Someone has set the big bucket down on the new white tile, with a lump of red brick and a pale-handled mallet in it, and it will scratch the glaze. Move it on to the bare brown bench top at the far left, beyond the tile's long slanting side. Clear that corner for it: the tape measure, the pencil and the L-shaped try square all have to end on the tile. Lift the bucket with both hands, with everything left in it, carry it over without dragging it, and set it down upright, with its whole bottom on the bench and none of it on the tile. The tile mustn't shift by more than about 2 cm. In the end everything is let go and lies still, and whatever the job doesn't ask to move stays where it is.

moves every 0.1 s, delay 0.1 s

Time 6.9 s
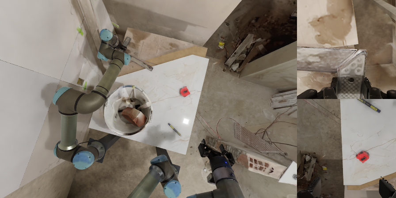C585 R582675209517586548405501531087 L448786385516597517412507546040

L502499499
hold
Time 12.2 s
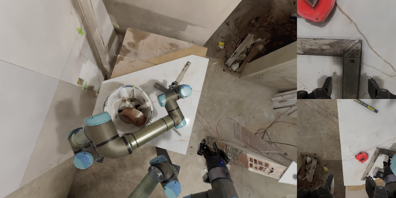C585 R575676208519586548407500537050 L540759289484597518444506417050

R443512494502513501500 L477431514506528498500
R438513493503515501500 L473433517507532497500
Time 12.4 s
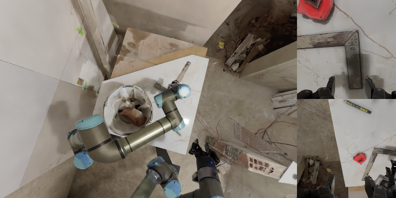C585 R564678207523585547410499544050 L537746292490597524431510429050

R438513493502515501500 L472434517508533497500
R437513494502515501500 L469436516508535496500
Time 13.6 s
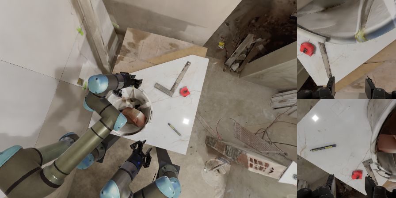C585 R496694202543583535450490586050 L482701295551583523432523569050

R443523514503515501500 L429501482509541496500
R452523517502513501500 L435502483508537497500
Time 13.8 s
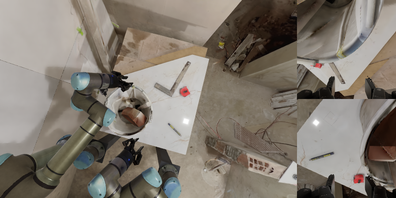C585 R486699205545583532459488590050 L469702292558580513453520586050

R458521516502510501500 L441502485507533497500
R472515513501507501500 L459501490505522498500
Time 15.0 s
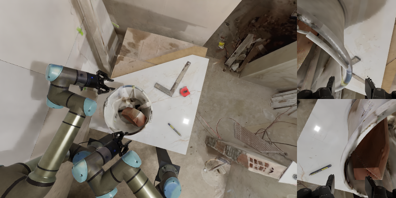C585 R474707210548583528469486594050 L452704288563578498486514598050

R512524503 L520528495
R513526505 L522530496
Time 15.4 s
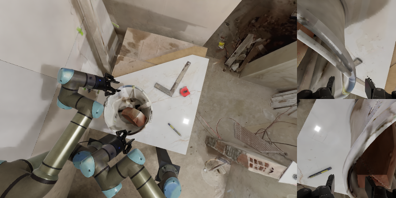C585 R478715212548583528468487594050 L459713287562578498486513598050

R513521507 L519525499
R511518506 L516522499
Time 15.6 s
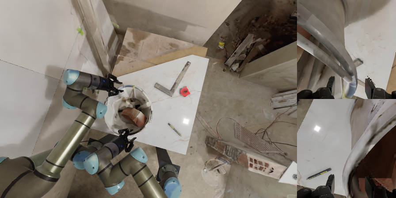C585 R480719213548583528468487594050 L463718287562578498486513598050

R509515505 L514519498
R505508503500500500460 L508511499500500500460
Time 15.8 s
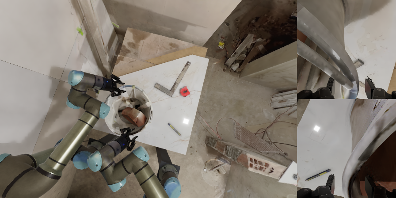C585 R482722214548583528468487594050 L465721286562578498486513598050

R502504501500500500460 L504506499500500500460
R500501500500500500460 L500501499500500500460
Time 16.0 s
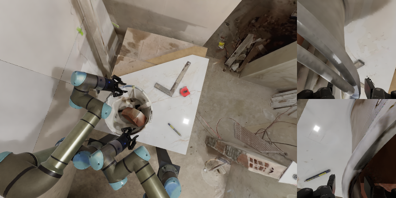C585 R482723214548583528468487594030 L466722286562578498486513598031

R500501500500500500470 L500501499500500500469
R500500500 L500500500
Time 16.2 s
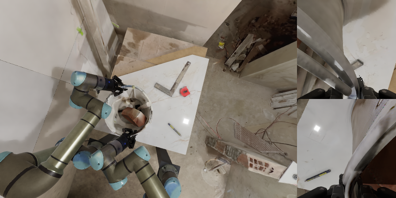C585 R482723214548583528468487594018 L466722287562578498486513598023

R500500500 L500500500
R500496496 L501500501
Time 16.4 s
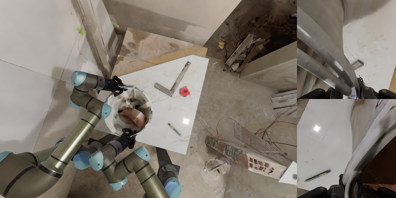C585 R482723214548583528468487594018 L466722287562578498486514598023

R499497497500500500514 L501500500500500500514
R499498498 L501500499
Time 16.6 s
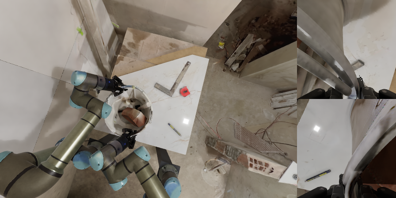C585 R482722213548583528469486594018 L466722286563578497487514598023

R498502504 L501499496
R498497505500500500492 L501494495501500500493
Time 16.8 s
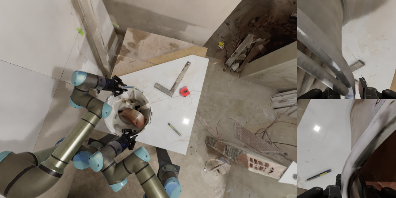C585 R482722213548583528468487594032 L466722286562578498486514598037

R499496504500500500486 L501495496500500500486
R500496501500500500488 L500497499500500500487
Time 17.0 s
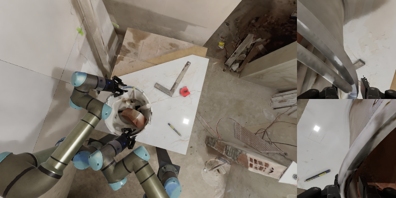C585 R482723213549583527468488594019 L466721286562578499486513598024

R499495503 L502499497
R499495503 L502498496
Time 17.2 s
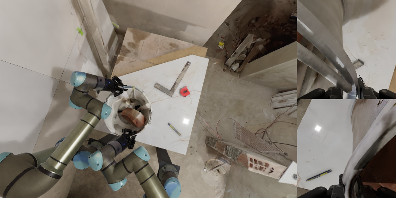C585 R482722213548583527468488594019 L466721286562578499486513598024

R500496502 L502498496
R500496503 L502499497
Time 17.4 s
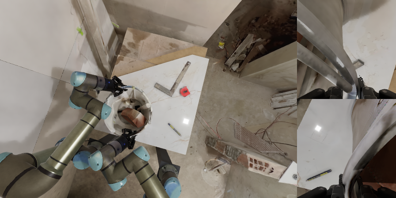C585 R482722213548583527468488594019 L466721286562578499486513598024

R500496503 L502499497
R500496503 L502499497
R500496503 L502499497
R500496503 L502499497
R500497503 L502499497
R500497503 L502499497
R500497503 L502499497
R500497503 L502499497
R500493503501500500481 L502495497500501499476
R500489502501500500481 L502491498500501499476
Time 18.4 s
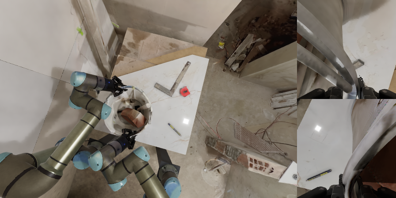C585 R482722213548583527468488594018 L466721286562578499486513598023

R500478503502500501482 L502481498499500499477
R499470504 L502473498
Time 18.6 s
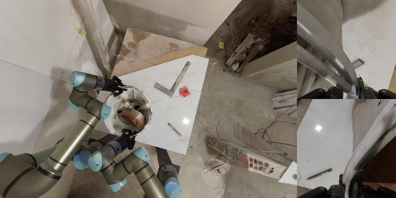C585 R482720213548583527468488594018 L466719286562578498486513598022

R502466510502499501490 L501468504500499500490
R504468516501498500490 L500469509500498500490
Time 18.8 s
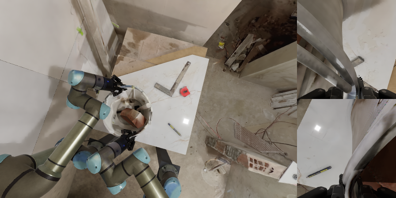C585 R482714213548583528468487594018 L466713287562578499485513598022

R509477531501495500490 L498478522500495500490
R513485541501493500490 L496487530500493499490
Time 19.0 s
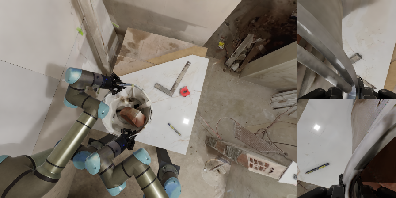C585 R483709217547583529466488593018 L465708290562578501483513598022

R518494557501490500490 L494496543500491499490
R520495564501488500490 L493498549500489499490
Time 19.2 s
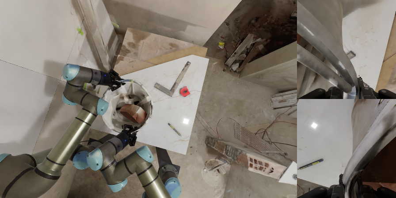C585 R487709226546583531460488591018 L464708298562578504477513597022

R522496573501487501490 L492499554499487500490
R522497574501487501490 L492499555499487500490
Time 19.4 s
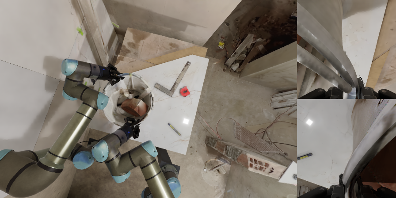C585 R491709238543583535452488587018 L462708308561578509469513594022

R522497577502487501490 L493499556499487499490
R521497577502486500490 L494499555500487499490
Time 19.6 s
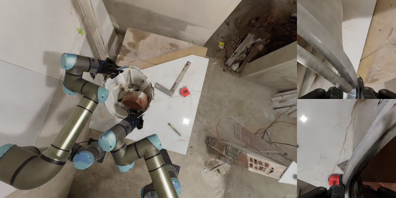C585 R495709252539583538445488583018 L461708319560578514461513591022

R520497578501487500490 L495499554500488499490
R519497577501487501490 L496499554500488500490
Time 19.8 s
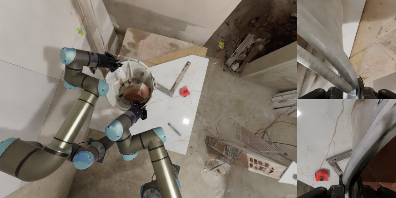C585 R499709266536583542438488578018 L459708329559578520453513587022

R518498577501488501490 L497500554500489499490
R517498577501488501490 L499500554500489499490
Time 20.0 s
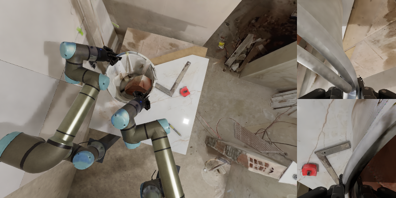C585 R503709279532583544433487573018 L458708339557578524447513584022

R515498577501489500490 L499500555500490499490
R515498576501490501490 L500500554500491500490
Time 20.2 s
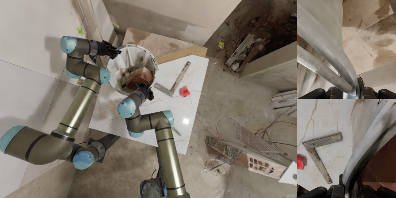C585 R507709293530584546428488568018 L457708350556578528441513580022

R513499576501490501490 L501501554500491500490
R513499577501491501490 L501501555500491500490
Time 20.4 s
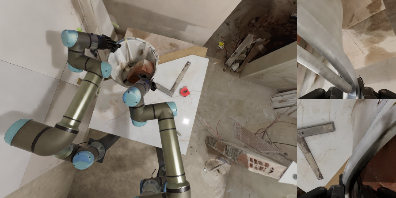C585 R510709307526584548424487564018 L456708360553578532436513576022

R513500576501491500490 L502502555500491499490
R512500575501491500490 L503502554499492499490
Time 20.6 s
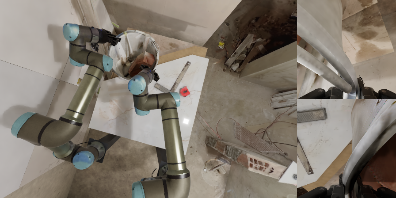C585 R512709320524583550420487559018 L456709371551578535431513572022

R512501576501490501490 L503501554500492499490
R511501576501490501490 L503501554500492500490
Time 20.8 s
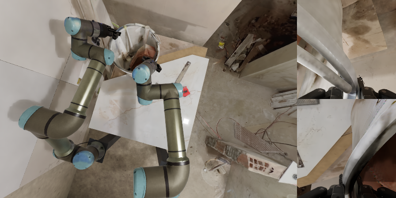C585 R515710334521583551417487554018 L456709381550578537428513568022

R510501571501491501490 L503501550500492500490
R509500566501491500490 L504501546500493499490
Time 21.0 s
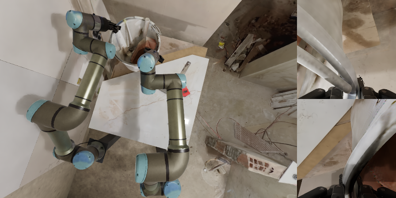C585 R518710347518583552414487550018 L456710391547578540424513564023

R506504553500493500490 L504505536500494499490
R504509542500494500490 L504509529500496499490
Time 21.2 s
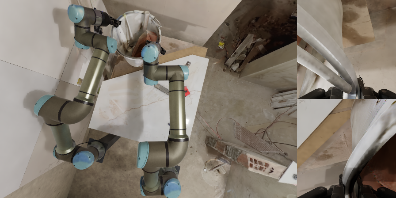C585 R520711358515583553412487545018 L456711399546578543421513560023

R501519524500497501490 L504518516
R499524514 L505523508
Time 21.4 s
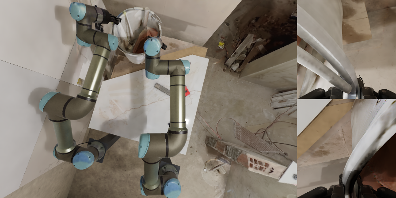C585 R521714364514583553411487543018 L456714403545578543420513558023

R498523504 L504523501
R498519502 L504520499
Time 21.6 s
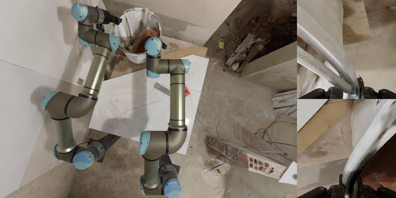C585 R521719365514584553411487543018 L456718403545578543420513558023

R498512501 L505513499
R498506501 L505508498
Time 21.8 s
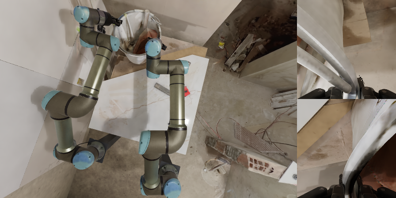C585 R521723364514584553411487543018 L456722403545579543420514558023

R498501502 L505503499
R497503501 L504505498
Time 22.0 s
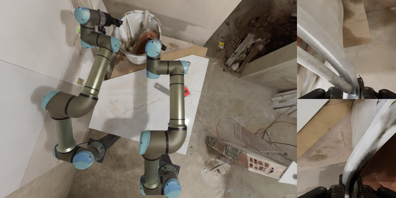C585 R521723364514584553411487543018 L456723403545578543420514558023

R497500501 L504501499
R497500501 L504501499
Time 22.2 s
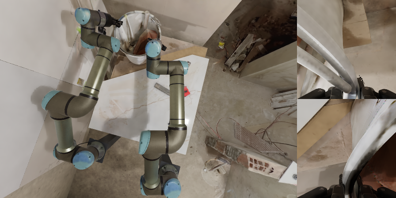C585 R521724364514584553411487543018 L456724403545578543420514558023

R497498501 L504498499
R497497501 L504498499
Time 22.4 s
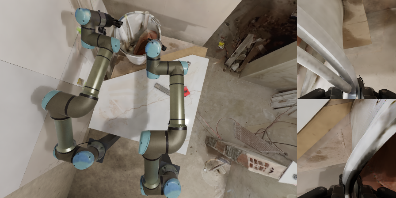C585 R521724365514584553411487543018 L456724403545578543420514558023

R497497501 L504498499
R497497501 L504498499
R497497501 L504498499
R497497501 L504498499
R497498501 L504499499
R497499501 L504500499
R497500501 L504500499
R497500501 L504501499
R497500501 L504501499
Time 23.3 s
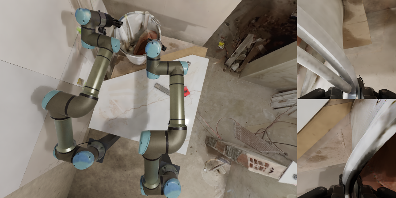C585 R521725365514584553411487543018 L456724403545578543420514558023

R497500501 L504501499
R497501501 L504502498
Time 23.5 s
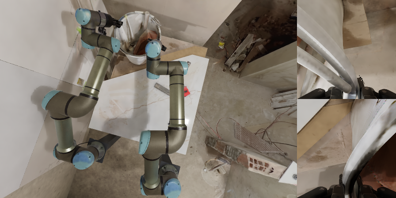C585 R521725365514583553411487543018 L456724403545578543420513558023

R500500500 L500500500
hold
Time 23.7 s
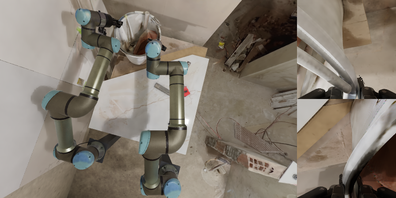C585 R521725365513583554411487543018 L456724403545578544420513558023

R501499499 L500499501
hold
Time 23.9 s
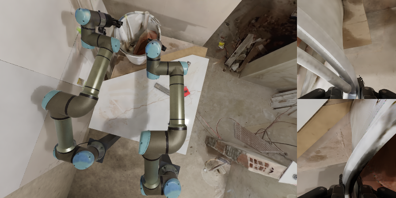C585 R521725365513583554411486543018 L456724403545578543420514559023

hold
hold
